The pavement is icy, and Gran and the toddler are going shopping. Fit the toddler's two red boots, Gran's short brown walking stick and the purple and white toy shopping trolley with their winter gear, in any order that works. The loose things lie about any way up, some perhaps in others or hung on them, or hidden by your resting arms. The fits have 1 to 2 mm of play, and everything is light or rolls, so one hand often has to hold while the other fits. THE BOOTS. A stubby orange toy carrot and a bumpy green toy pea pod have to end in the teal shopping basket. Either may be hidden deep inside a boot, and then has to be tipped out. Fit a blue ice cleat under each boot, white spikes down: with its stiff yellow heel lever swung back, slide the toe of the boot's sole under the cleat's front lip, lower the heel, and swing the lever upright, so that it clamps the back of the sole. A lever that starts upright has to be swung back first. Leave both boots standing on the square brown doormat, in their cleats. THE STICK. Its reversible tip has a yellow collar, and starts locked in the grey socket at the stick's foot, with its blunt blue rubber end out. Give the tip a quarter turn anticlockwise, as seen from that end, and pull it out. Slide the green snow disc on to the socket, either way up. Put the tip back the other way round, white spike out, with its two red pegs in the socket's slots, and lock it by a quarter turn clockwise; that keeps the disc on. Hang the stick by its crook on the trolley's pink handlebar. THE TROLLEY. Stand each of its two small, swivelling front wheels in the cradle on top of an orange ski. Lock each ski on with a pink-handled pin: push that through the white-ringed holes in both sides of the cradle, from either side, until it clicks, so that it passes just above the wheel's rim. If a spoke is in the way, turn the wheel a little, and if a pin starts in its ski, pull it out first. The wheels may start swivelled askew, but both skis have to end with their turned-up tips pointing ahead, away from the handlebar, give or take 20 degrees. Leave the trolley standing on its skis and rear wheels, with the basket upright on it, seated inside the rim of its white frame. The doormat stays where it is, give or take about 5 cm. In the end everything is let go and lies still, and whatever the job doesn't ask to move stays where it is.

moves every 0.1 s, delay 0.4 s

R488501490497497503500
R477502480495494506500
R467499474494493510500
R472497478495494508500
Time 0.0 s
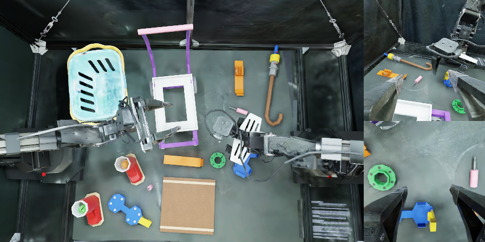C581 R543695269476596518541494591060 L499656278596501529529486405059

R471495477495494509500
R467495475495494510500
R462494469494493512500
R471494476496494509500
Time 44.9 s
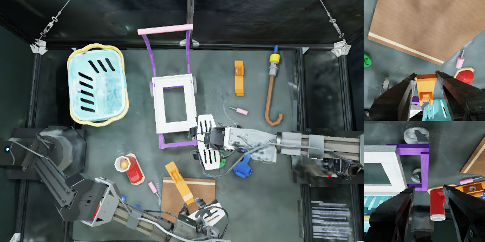C581 R509685260465594498512502401038 L509691215485595528415502448025

R495506501
R497505500
R498503500
R499503500
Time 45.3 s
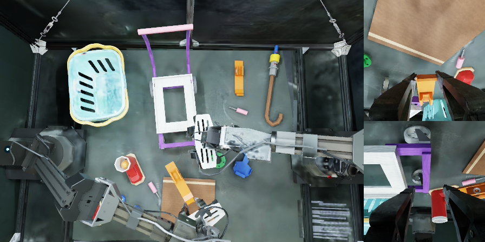C581 R508687260465594498511502401038 L509691215485595528415502448025

R499503499
R499503499
R499503499
hold
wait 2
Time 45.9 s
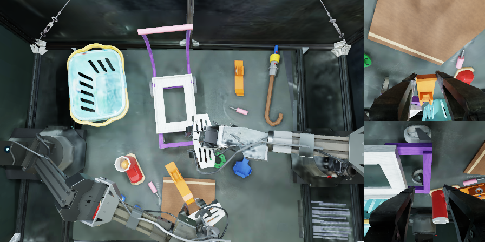C581 R507687260466594497511501401038 L509691215485595528415502448025

hold
hold
R496510500
R494518501499500500500
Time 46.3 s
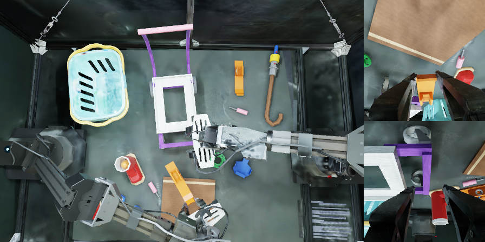C581 R507688260466594497511501401038 L509691215485595528415502448025

R494518500
R495516501
R496514500
R497512499
R499508499
R499507499
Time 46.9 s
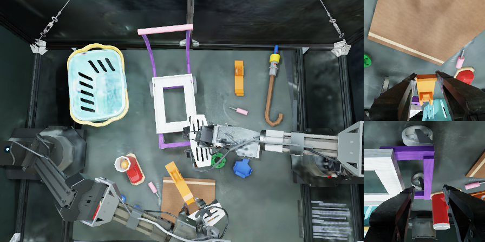C581 R505693260465594496511500401038 L509691215485595528415502448025

R499507499
R499507499
R499507499
R498507498
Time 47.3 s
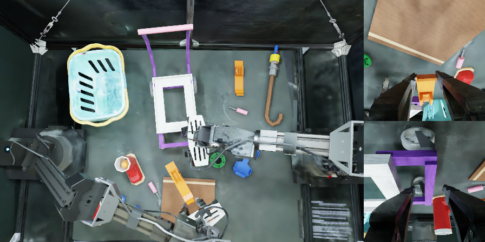C581 R504697261465594496511500401038 L509691215485595528415502448025

R499506498
R499503498
hold
hold
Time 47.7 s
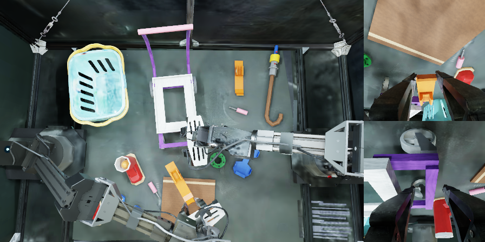C581 R503699261466594496511500401038 L509691215485595528415502448025

hold
hold
hold
R500499498
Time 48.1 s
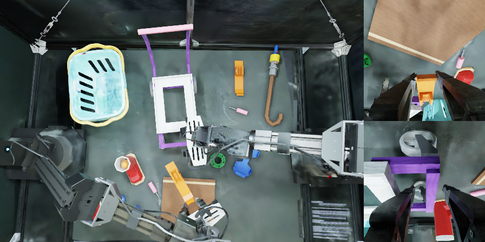C581 R503700261466594496511500401038 L509691215485595528415502448025

hold
hold
R500499498
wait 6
R501500500499501500462
R500500501500501500462
R501500500500500500477
R500499501500500500487
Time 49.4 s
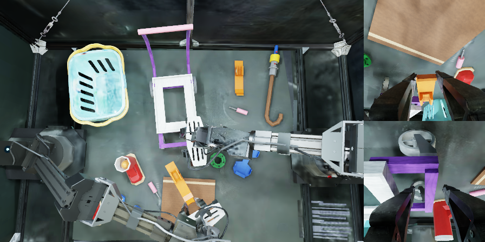C581 R503700260466594496511500401038 L509691215485595528415502448025

R501500501500500500487
R500500501500500500487
hold
hold
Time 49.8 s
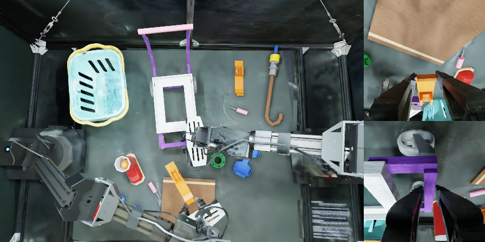C581 R503700260466594496511500401014 L509691215485595528415502448025

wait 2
R505491503495497499490
R511482506491495499490
R521484510492490499490
R528489512496486500490
R534495514498483500490
R536497515499483500490
R534497517499482500490
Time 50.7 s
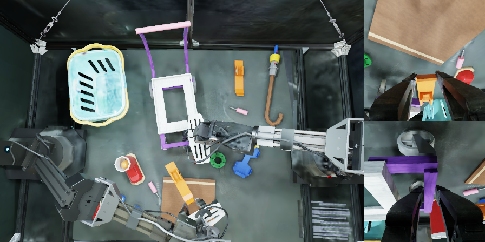C581 R507697261468594487520493402014 L509691215485595528415502448025

R533498518500482500490
R515498524500489500490
R498498530499496500490
R487499531 L503506514
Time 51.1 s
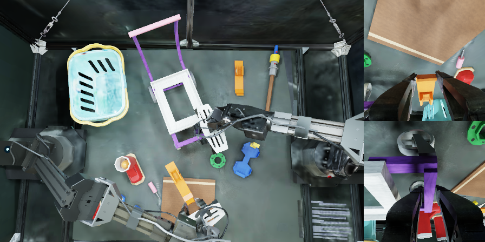C581 R519696267472594478543492410014 L509691215485595528415502448025

R484501530 L506512527
R484501526 L507514534
R486497522499500499490 L506516538
R488493521497500498490 L504517538501499500490
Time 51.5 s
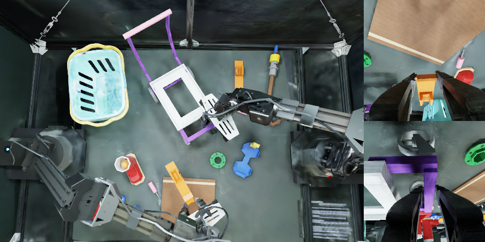C581 R522695275475593475552491415014 L510692215485595528415502448025

R490492518496500498490 L502516533
R493495513 L501517530
R496499507 L499519525
R497500504 L498517522
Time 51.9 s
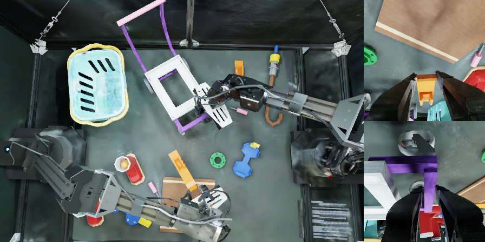C581 R517694282476593473552489415014 L512697228485595527415502447025

R497500503 L498514516
R497500503 L499513510
R497500503 L498514505
R498500503 L498514503
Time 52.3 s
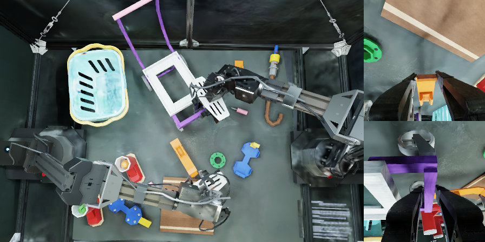C581 R516693285477593471552486416014 L513703237485595528416502446025

R499500502 L497514502
L497515502
L497516503
L496517503
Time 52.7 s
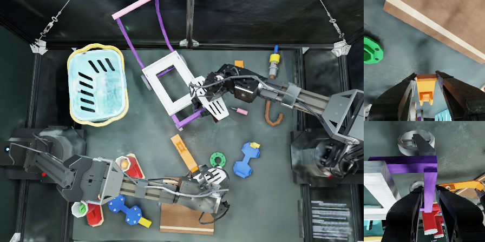C581 R516693285477593471552486416014 L513706239486595527416503446025

L495518503501500503490
L495517503501500503490
L495515502501500503490
L495514502501499503490
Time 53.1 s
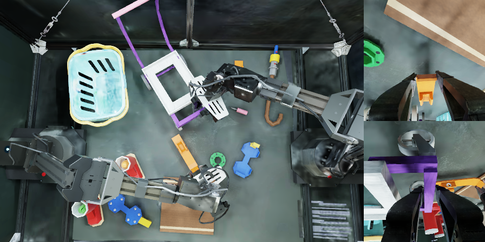C581 R515693285477593471552486416014 L514707239487595527416504447025

L495513502501500503490
L495514502501500504490
L495513502501500503490
L496509502
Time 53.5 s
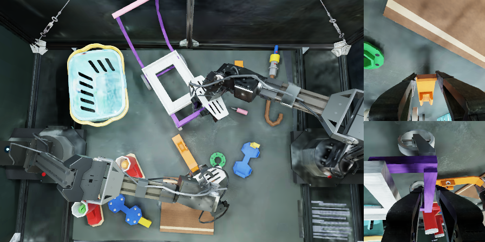C581 R515693286477593471552486416014 L514708239488595527416504447025

L498505502
L500503501
hold
hold
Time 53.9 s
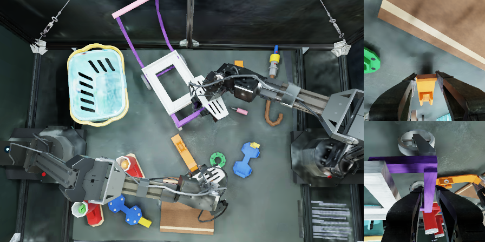C581 R515693286477593471552486416014 L513710240486595528415503447025

hold
hold
hold
L499502509
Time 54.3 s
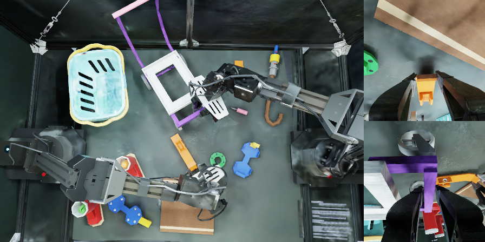C581 R515693286477593471552486416014 L513711240485595528416502447025

L497504518
L496504526501500501490
L497500529
L498496518
L498496517
L498496517
L498497518
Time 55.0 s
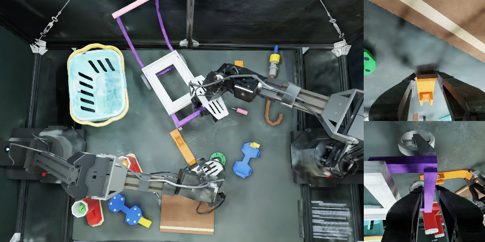C581 R515693286477593471552486416014 L511714247484594529415502447025

L498497514
L498497512
L498497511
L498497511
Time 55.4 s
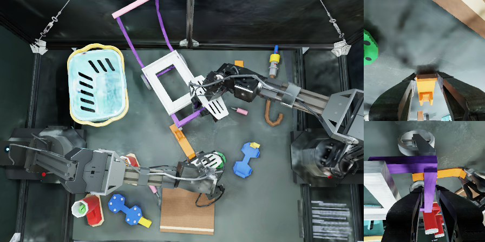C581 R515693286477593471552486416014 L511714252484594529415502447025

L499497512
L498497512
L499497512
L498498509
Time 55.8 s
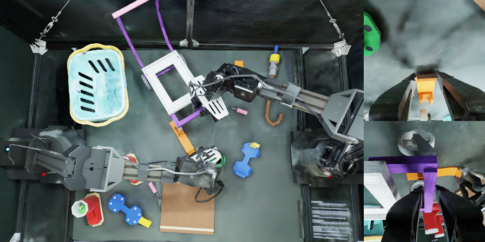C581 R515693286477593471552486416014 L510714255484594529415502447025

L499497506
L499497504
L499497503
L500497503
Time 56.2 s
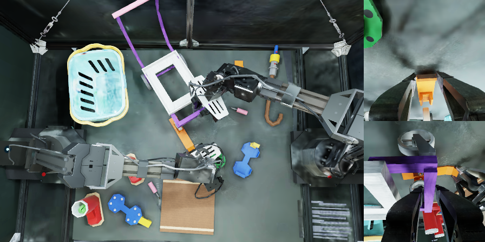C581 R515693286477593471552486416014 L510714258484594529415502447025

L499498503
L500497502
L500498501
L500498499
L501498498
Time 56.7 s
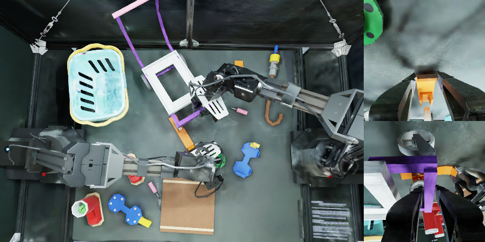C581 R515693286477593471552486416014 L510714259484594529415502447025

L501498498
L501498498
L501493499
L501489498
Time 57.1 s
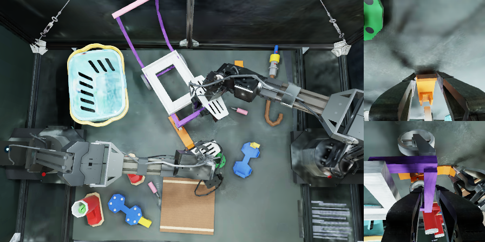C581 R515693286477593471552486416014 L510714260484594529416502446025

L501487499
L502487498
R501504499502500500490 L502491498
R501506499503500501490 L503494499
R502509498504500502490 L504498499
R503509496504500502490 L504501498
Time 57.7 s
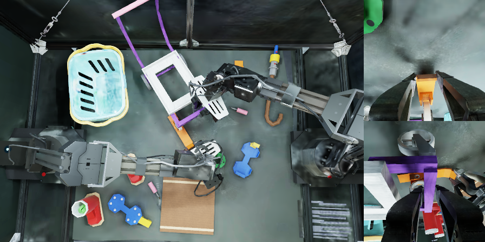C581 R515693286477593471552486416014 L509711260483594529416502446025

R504507495504500502490 L503504498
R504506496504500501490 L503505498
R504506495503500501490 L502507498
R503505496503500501490 L501509499
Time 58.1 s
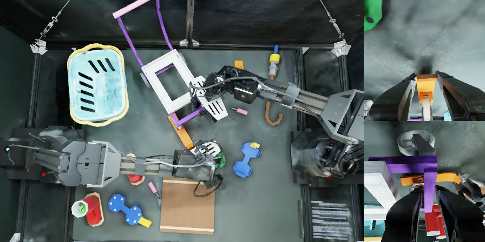C581 R515696286474593475552492415014 L509711260484594529415501447025

R504505496503500501490 L500510498
R503504496 L500511499
R503504496 L500510498501500501514
R502503496 L500510499501500501514
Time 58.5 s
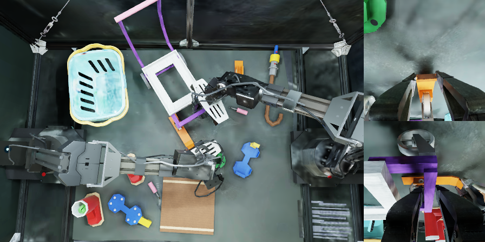C581 R515698286473594478552496415014 L510711259485595528415502447025

R502503496 L500508499501500501511
R502502496 L499509498
R502501496 L499508498
R501501496 L500508498
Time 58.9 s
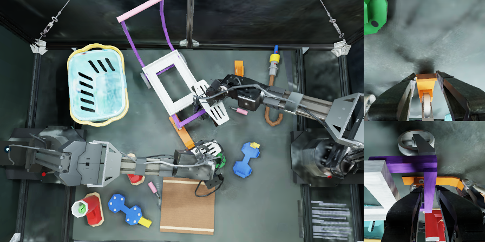C581 R516699286472594481552498415014 L510712260485595529415503447035

R501500496 L500506498
R501500497 L501503498
R501500497 L501501498
R501500498
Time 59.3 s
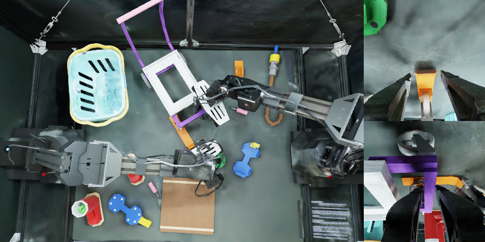C581 R516699286472594481552499415014 L510713260484594529416503446037

hold
hold
hold
L504487488499500499500
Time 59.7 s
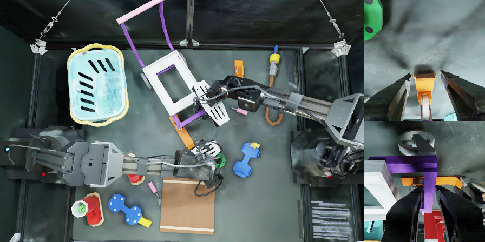C581 R516699285472594481552499415014 L510714260484594529416502446037

L507474475498500499500
L499474465493502497500
L490479461488503494500
L488482469488503494500
L481486473488502494500
L474489473487502493500
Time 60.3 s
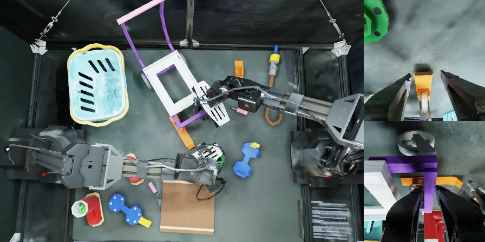C581 R516699285472594481552498415014 L511710255484595528416502446037

L476490476488502493500
L472491476488501493500
L468493476487499493500
L468494477487499493500
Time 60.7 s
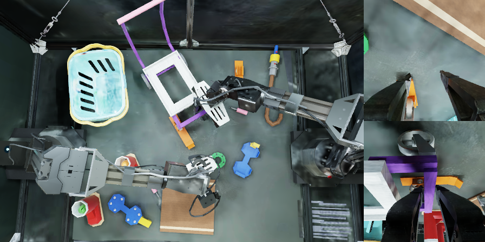C581 R516699285472594481552498415014 L505706243492599513414500449037

L465495479488498493500
L463495481489497493500
L464496483490497493500
L475498489492498495500
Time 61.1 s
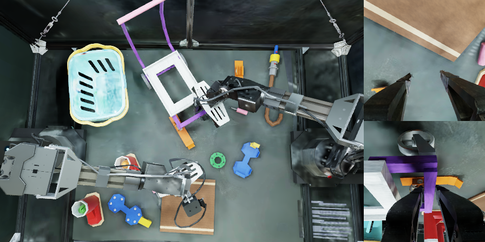C581 R516699285472594481552498415014 L496704234501600498414500448037

L478500492494498496500
L478501495495497497500
L479501495496497497500
L481501496496498498500
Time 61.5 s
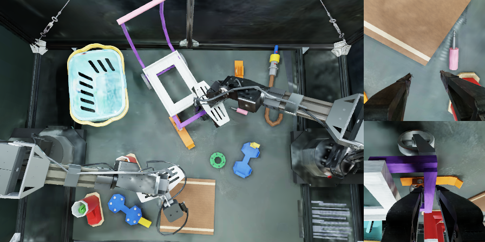C581 R516699285472594481552498415014 L485703228510599487416501446037

L483502496497498499500
L486502497497498499500
L486503497
L487503498498499499500
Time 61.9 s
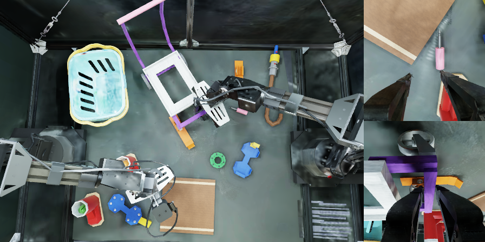C581 R516699285472594481552498415014 L479702227514597483418502443037

L488502498498499499500
L488502498498499499500
L491503499
L493503499
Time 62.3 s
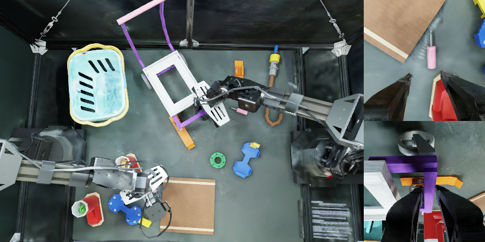C581 R516699285472594481552498415014 L476702226517597480419502441037

L495504499
L495503500
L495504500
L495504500
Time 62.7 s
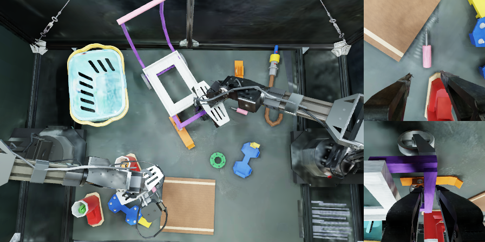C581 R516699285472594481552498415014 L474702226519596479420503440037

L497502500
L498502500
L498501500
hold
hold
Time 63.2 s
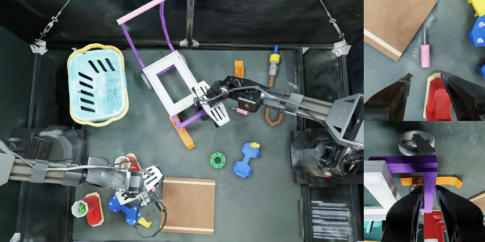C581 R516699285472594481552498415014 L473703226518596479420502440037

hold
hold
L503509498
L503519496
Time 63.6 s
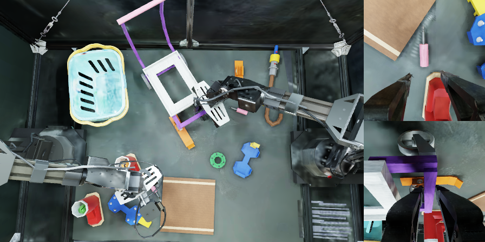C581 R516699285472594481552498415014 L473703226518596479420502440037

L503522496
L502520496
L501518497
L500516498
L500512499
L500511499
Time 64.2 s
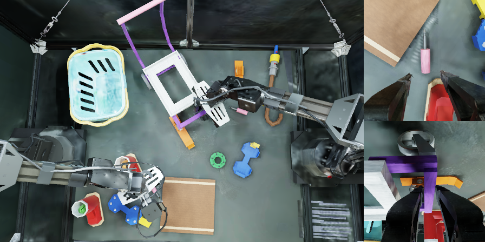C581 R516699285472594481552498415014 L474708224519596479420502440037

L501511499
L499512499
L500511499
L500511499
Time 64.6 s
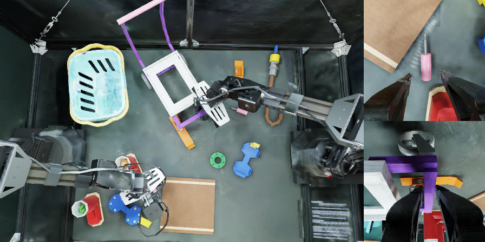C581 R516699285472594481552498415014 L475712223519596479420502440037

L499508499
L499505500
L499504500
L499504501
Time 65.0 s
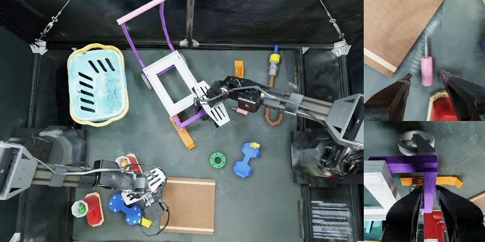C581 R516699285472594481552498415014 L475714223519596479420502440037

L499504501
L499503500
L499503500
hold
hold
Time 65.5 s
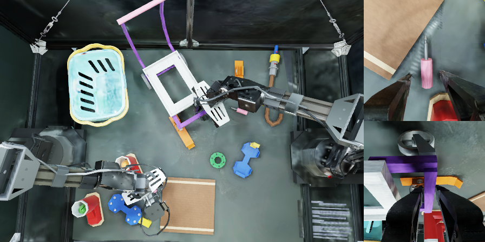C581 R516699285472594481552498415014 L475715223518596479420502440037

hold
hold
L500500500500500500463
L500499500500500500463
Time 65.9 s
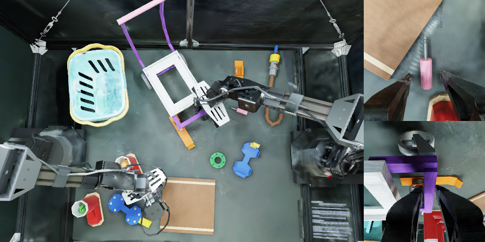C581 R516699285472594481552498415014 L475716223518596479420502440037

L500500500500500500477
L500499500500500500487
L500500501500500500487
L500499501500500500487
hold
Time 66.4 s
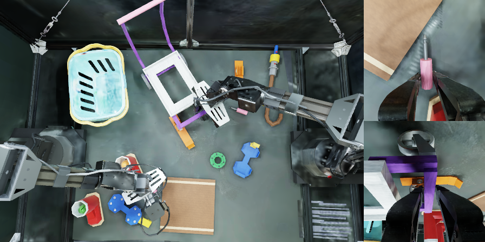C581 R516699285472594481552498415014 L475716223518596479420502440013

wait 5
L501485502500498500490
L501470504500496501490
L503469504500496500490
L508480511500490499490
L509492518501483500490
L510496524501479500490
L510496525501479499490
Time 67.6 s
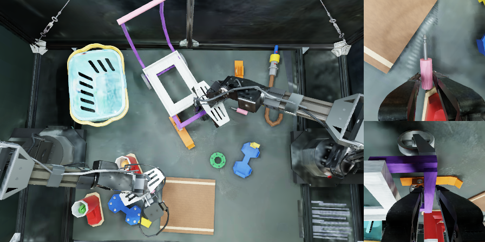C581 R516699285472594481552498415014 L473710223516597480421500438013

L509496525501478499490
L508497524501478499490
L506499525501478500490
L505499525502479499490
